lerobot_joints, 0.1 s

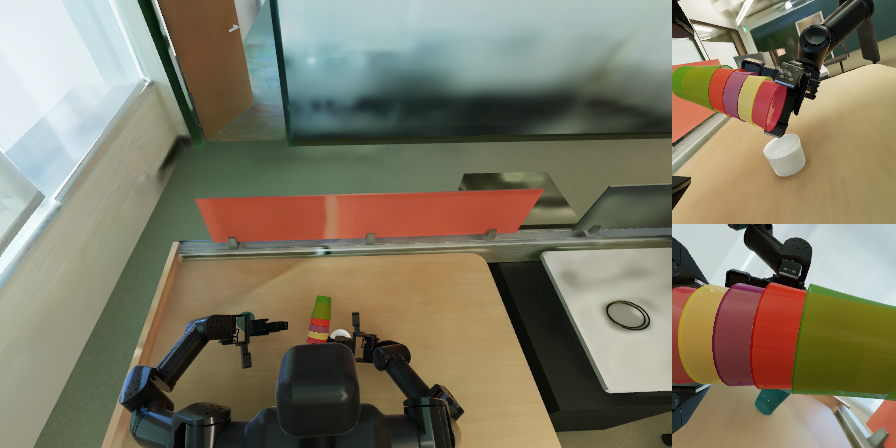R joints -10 -24 38 -78 -60 27 50, 372 31 166, 12 99 0, 57 -7 -82, 76. L joints -29 54 -48 -87 -82 -48 27, 418 127 223, 17 -92 -34, 31 38 -87, 107. Camera -94 -27 1415, 64 -3 -77, -4 -100 1
{"right_j1.pos": -9.7, "right_j2.pos": -24.1, "right_j3.pos": 38.3, "right_j4.pos": -78.4, "right_j5.pos": -60.0, "right_j6.pos": 27.1, "right_j7.pos": 50.3, "right_grip.pos": 71, "left_j1.pos": -29.1, "left_j2.pos": 53.9, "left_j3.pos": -47.6, "left_j4.pos": -86.8, "left_j5.pos": -82.3, "left_j6.pos": -48.5, "left_j7.pos": 27.5, "left_grip.pos": 100}

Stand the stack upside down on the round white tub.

{"right_j1.pos": -7.1, "right_j2.pos": -25.5, "right_j3.pos": 37.5, "right_j4.pos": -81.1, "right_j5.pos": -57.3, "right_j6.pos": 22.0, "right_j7.pos": 47.9, "right_grip.pos": 59, "left_j1.pos": -26.4, "left_j2.pos": 57.8, "left_j3.pos": -47.7, "left_j4.pos": -87.4, "left_j5.pos": -84.3, "left_j6.pos": -46.9, "left_j7.pos": 32.0, "left_grip.pos": 100}
